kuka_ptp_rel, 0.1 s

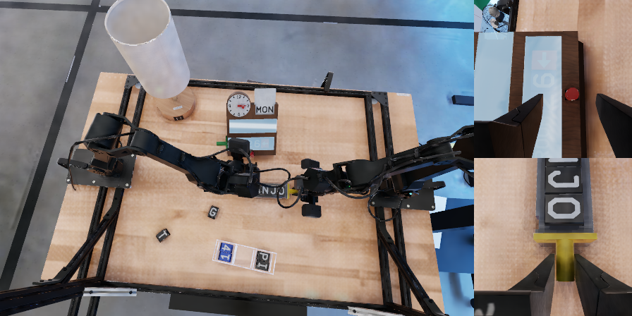R joints 8 87 30 -3 4 6, -31 -154 28, 0 49 -87, 100 1 1, 14. L joints -8 115 70 -16 -46 10, 54 8 85, 66 -44 -61, -70 -7 -71, 44. Camera -241 29 905, 34 2 -94, 7 -100 0

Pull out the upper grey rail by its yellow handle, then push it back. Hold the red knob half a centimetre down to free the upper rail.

R: PTP_REL {A1 0.52, A2 0.37, A3 0.23, A4 0.11, A5 0.01, A6 0.59}
R: GRIP(0.0)
L: GRIP(45.3)
